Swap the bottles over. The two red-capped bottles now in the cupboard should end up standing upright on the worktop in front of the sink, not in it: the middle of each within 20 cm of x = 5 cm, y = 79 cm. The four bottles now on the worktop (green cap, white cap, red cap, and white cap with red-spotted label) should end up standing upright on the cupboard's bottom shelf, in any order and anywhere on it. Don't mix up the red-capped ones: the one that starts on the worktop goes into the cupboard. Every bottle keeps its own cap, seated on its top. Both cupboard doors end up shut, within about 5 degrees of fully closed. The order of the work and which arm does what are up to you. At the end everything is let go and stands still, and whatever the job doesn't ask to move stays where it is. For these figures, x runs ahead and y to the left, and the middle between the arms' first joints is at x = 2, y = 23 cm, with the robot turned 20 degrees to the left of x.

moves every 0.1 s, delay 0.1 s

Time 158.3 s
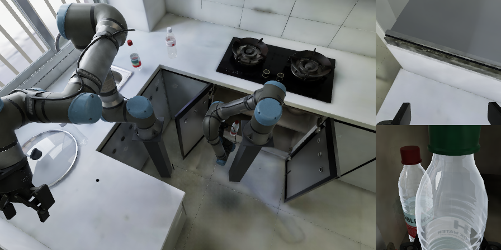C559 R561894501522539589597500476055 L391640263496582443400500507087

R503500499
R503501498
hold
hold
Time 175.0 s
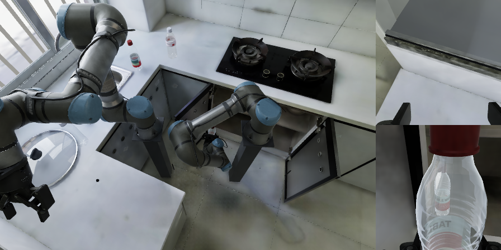C559 R534863454524539589597500474056 L391640263496582443400500507087

R496418485501503500490
R497415490500503500490
R497415492500504500490
R498415498500504499490
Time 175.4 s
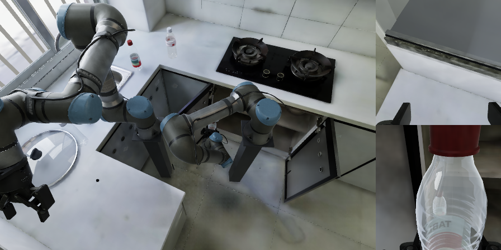C559 R533832448527539588595501470056 L391640263496582443400500507087

R500416502500504499490
R501415507
R501416509500502500490
R502419512
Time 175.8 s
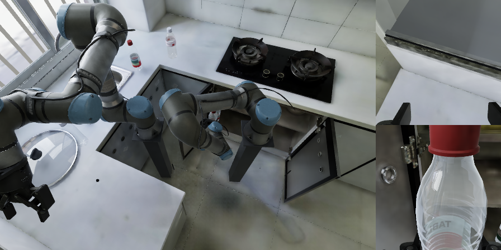C559 R532801449531539587594500466056 L391640263496582443400500507087

R502423514
R502428516
R502431517500498500490
R502435519500496500490
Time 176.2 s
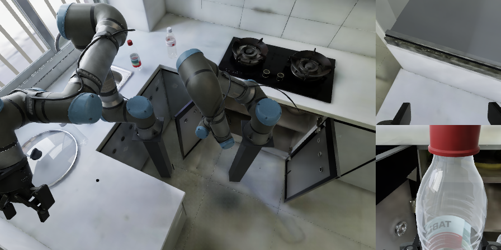C559 R533773454532539586594500465056 L391640263496582443400500507087

R501437520500495499490
R498440521500494499490
R496443521500493499490
R492444523500491499490
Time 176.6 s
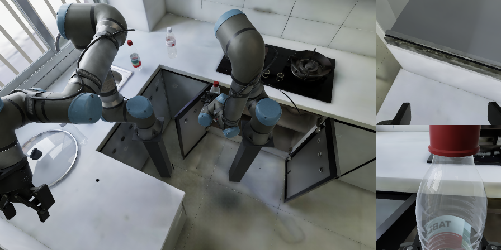C559 R532750461526540588596500472056 L391640263496582443400500507087

R488444524499490499490
R479446524499488499490
R473448523500487500490
R462452519501486500490
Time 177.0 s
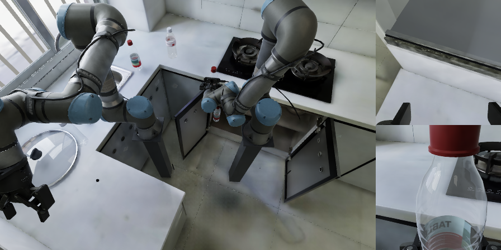C559 R527730469514541590599499485056 L391640263496582443400500507087

R457454516502485501490
R447458511501485500490
R442460508501484500490
R433465504501484499490
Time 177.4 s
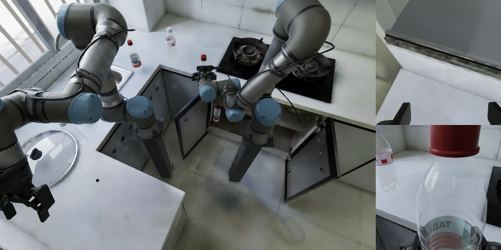C559 R509713474496540592600501504056 L391640263496582443400500507087

R429469501501483499490
R423475499500482499490
R421479498500480499490
R418486500500477499490
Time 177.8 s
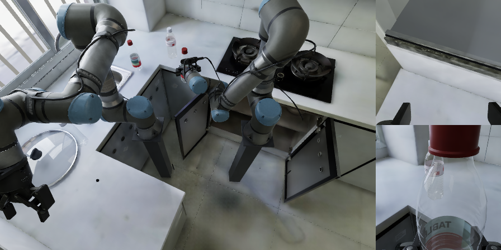C559 R482702474475540588596500527056 L391640263496582443400500507087

R417490501501475500490
R415497502501471500490
R414501502501469500490
R414507502500466499490
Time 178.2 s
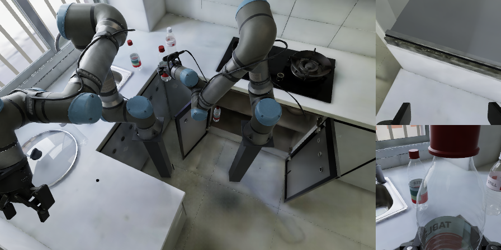C559 R451699474447539575582501558056 L391640263496582443400500507087

R415510502500465499490
R418514501501464500490
R420515500501464500490
R422520498500464500490
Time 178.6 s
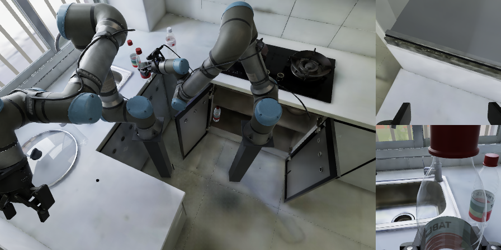C559 R419702473419539544548500588056 L391640263496582443400500507087

R423522496500463499490
R430526494500465500490
R437527494500468500490
R454528494500476500490
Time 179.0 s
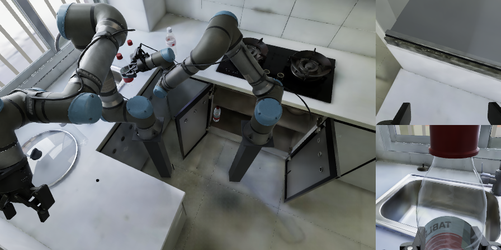C559 R391710471408539503503500600056 L391640263496582443400500507087

R466526496500482499490
R484524498500491499490
R493521501500496500490
R500518501
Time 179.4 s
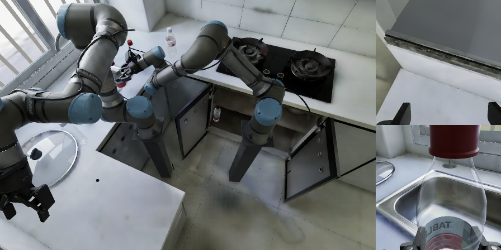C559 R380718469409539484482500598056 L391640263496582443400500507087

R500514501
R500509501
R500504501
R500502502
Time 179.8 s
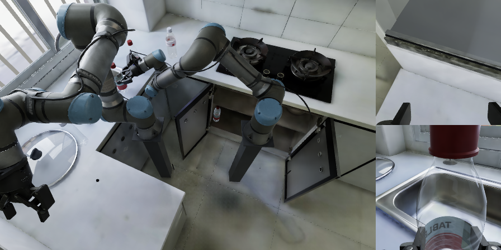C559 R380723469409539483482500598056 L391640263496582443400500507087

R500501501
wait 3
R500501501500501500532
R500501501500501500532
R500501501500500500532
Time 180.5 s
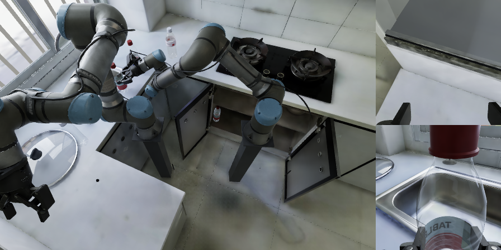C559 R380723469409539484483500598059 L391640263496582443400500507087

R501501499500499499525
R501501500500500499512
hold
R510496502
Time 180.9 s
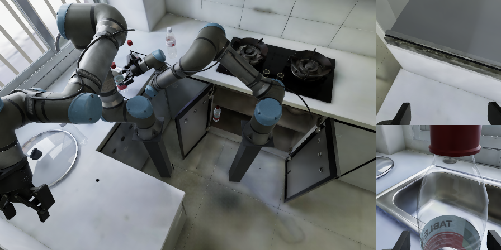C559 R380723469410539484483500598087 L391640263496582443400500507087

R520494502
R532492505
R536491507500499500500
R540490510500504501500
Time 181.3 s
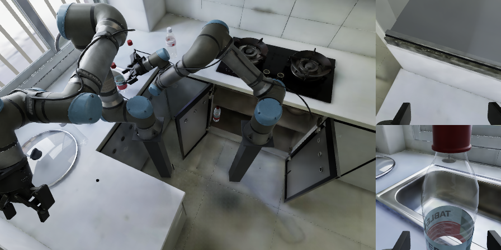C559 R388722470410539484483500598087 L391640263496582443400500507087

R540490512501509501500
R537491520501521501500
R533491527500528501500
R526492536499534501500
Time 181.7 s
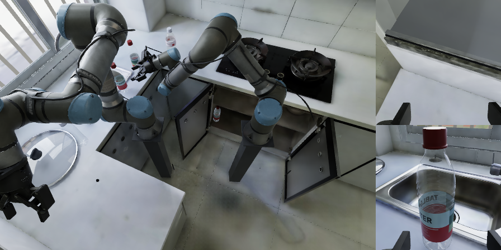C559 R402719476408538499499499600087 L391640263496582443400500507087

R523492541499536501500
R518493545500536500500
R516493545500535500500
R512494540500530499500
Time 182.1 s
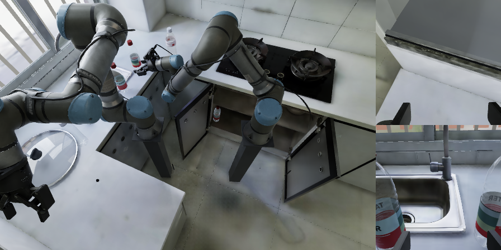C559 R410716492417538540543500590087 L391640263496582443400500507087

R510494533499526499500
R507496523500519499500
R505496517500514500500
R503498508500507500500
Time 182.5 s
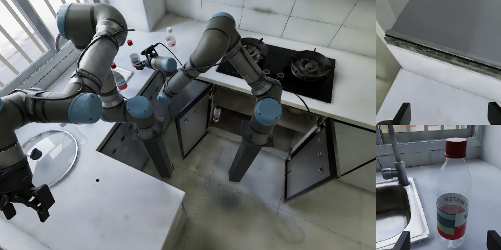C559 R414714503433539564569500572087 L391640263496582443400500507087

R501501503
R500502499
hold
hold
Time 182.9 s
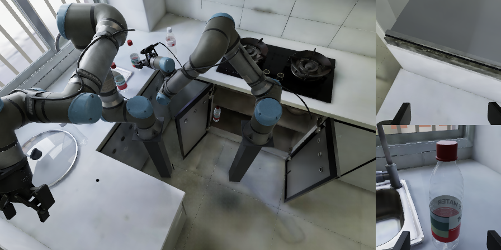C559 R414714505436539566572500569087 L391640263496582443400500507087

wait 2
R493507508
R486514517
R476521529
R472523534
R471520534
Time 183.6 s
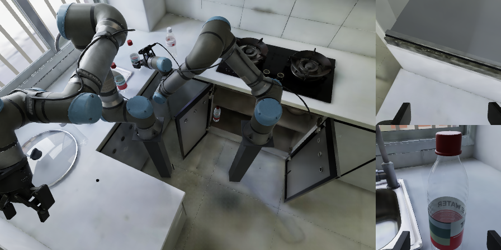C559 R408719511436539566572500569087 L391640263496582443400500507087

R473516530
R480510523
R485506518
R493503509
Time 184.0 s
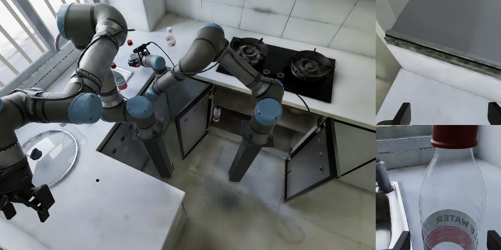C559 R399724521436539566572500569087 L391640263496582443400500507087

R497502504
hold
hold
hold
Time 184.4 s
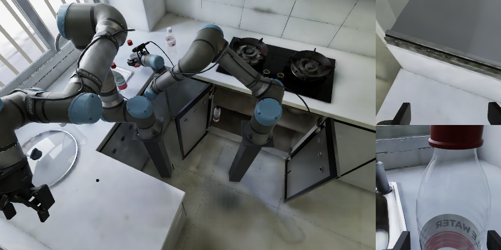C559 R397724523436539566572500569087 L391640263496582443400500507087

hold
hold
R500499501500500500460
R500499500500500500460
R500500500500500500460
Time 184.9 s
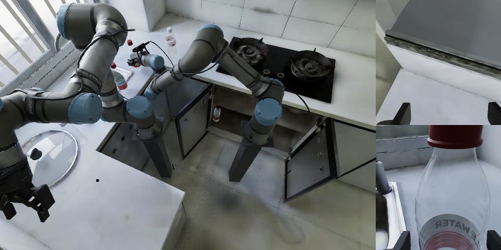C559 R397724523436539566572500569079 L391640263496582443400500507087

R500500500500500500460
R500500500500500500460
R500500500500499499460
R500493499500499499460
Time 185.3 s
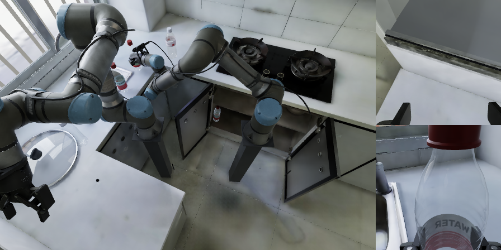C559 R397724523436539566572500569056 L391640263496582443400500507087

R500486500500500500460
R500479500
R499474500
R499481500
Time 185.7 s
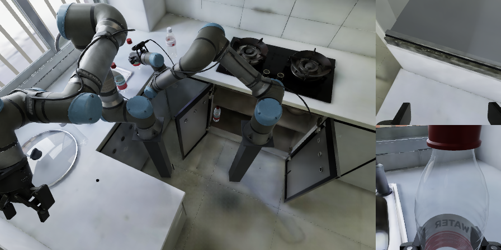C559 R398721523436540566572500569056 L391640263496582443400500507087

R500489500
R500496500
R500496500
R500495500
R500495500
R500496500
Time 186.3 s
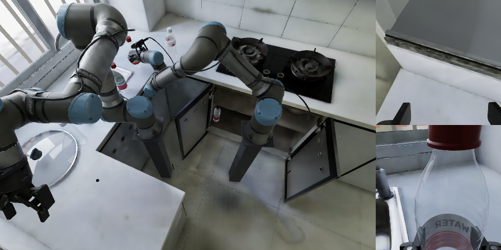C559 R398718523436539566572500569056 L391640263496582443400500507087

R499497500
hold
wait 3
R512495498500502500490
R524491496500505500490
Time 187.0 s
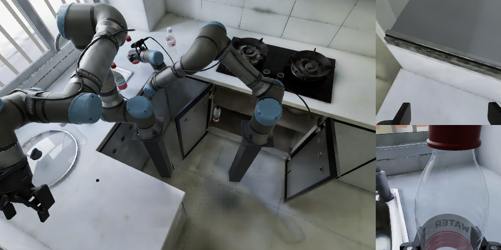C559 R398717523436539567572500569056 L391640263496582443400500507087

R545485492500510500490
R557482489500513500490
R569481484500516500490
R572482481500518500490
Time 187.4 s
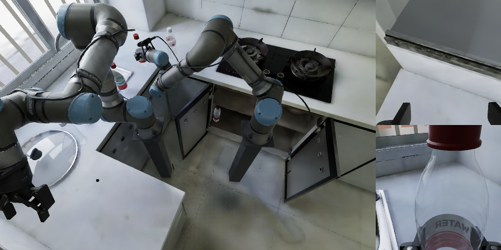C559 R414711520445539574581500559056 L391640263496582443400500507087

R574486476500519500490
R575487473500520500490
R574491470500520500490
R573493469500520500490
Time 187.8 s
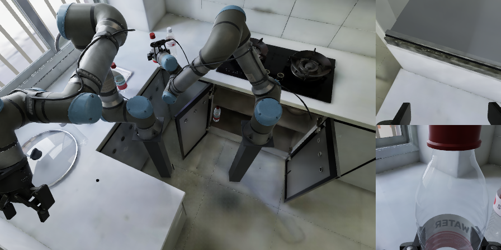C559 R442706511465539585593500538056 L391640263496582443400500507087

R573498468500519500490
R574500468500518500490
R574504468500516500490
R574506469500515500490
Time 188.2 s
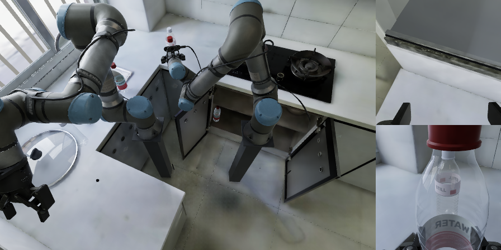C559 R469705500487539591599500514056 L391640263496582443400500507087

R574512470500513500490
R573515471500512500490
R572521471500510499490
R570523472500510499490
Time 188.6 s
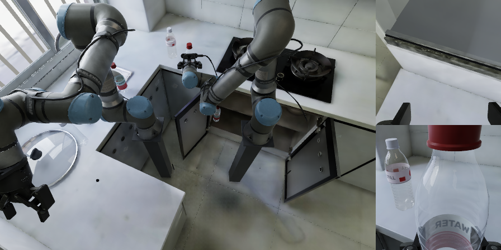C559 R497709489502539592600500498056 L391640263496582443400500507087

R566529473500509499490
R562532473500510500490
R554538474500509500490
R548540474500509499490
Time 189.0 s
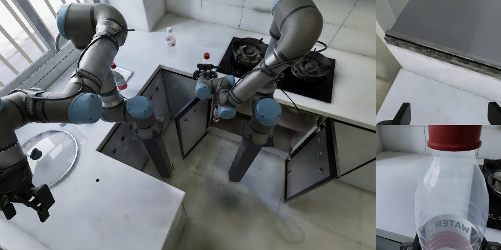C559 R520719479514539591599500485056 L391640263496582443400500507087

R536547475500508499490
R528550474500509499490
R518554476500508499490
R512554476500507499490
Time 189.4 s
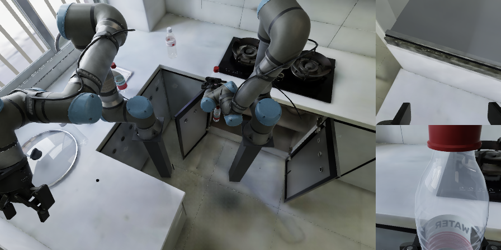C559 R533737469524540589597500474056 L391640263496582443400500507087

R505555479501505499490
R503554480501504500490
R500555482501503500490
R500556482500503500490
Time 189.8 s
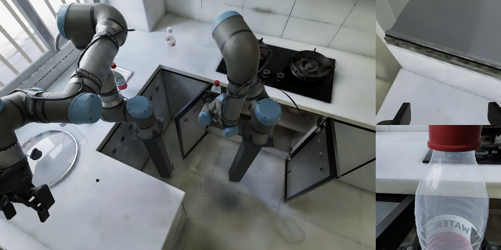C559 R534757461529539587595501468056 L391640263496582443400500507087

R499559483
R499561483
R499565485
R499568486
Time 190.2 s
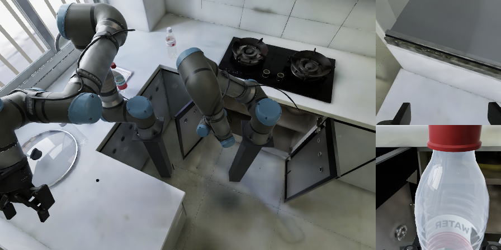C559 R533779455531540586594501466056 L391640263496582443400500507087

R501573488501499498490
R501575489501498498490
R502577493500497499490
R502578495500496499490
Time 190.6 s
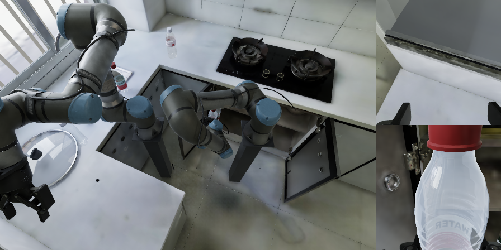C559 R532806450530539587595501468056 L391640263496582443400500507087

R504579500500496499490
R505579502501496499490
R506578508501497499490
R506577511501497499490
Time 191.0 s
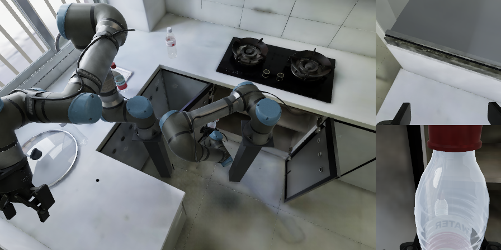C559 R532835449525539588596501472056 L391640263496582443400500507087

R507576516500497499490
R508574518500497499490
R510572523500497499490
R512571526
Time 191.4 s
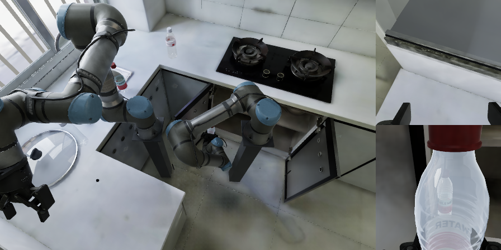C559 R533863454522539589597501476056 L391640263496582443400500507087

R516570532500498498490
R519569535
R527558541501500498490
R532549544
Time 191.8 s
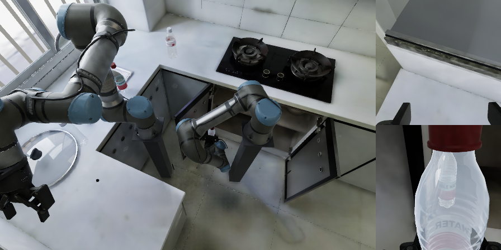C559 R536889465520540590598501478056 L391640263496582443400500507087

R539528547503504498490
R543515547503506498490
R548500545503509498490
R550495542502510499490
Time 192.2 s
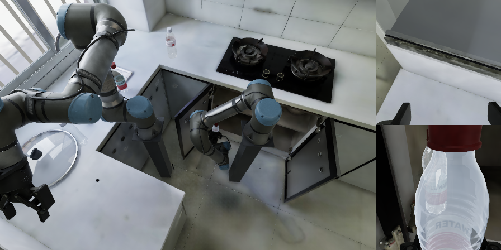C559 R549899482525537590596501473056 L391640263496582443400500507087

R556491535501513499490
R561492530500515500490
R568494520499517500490
R572496514498518500490
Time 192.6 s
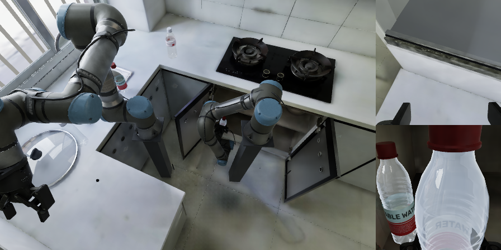C559 R568897496540536585590501457056 L391640263496582443400500507087

R576500502498519500490
R575503496498520500490
R568507488499518500490
R562508485498517500490
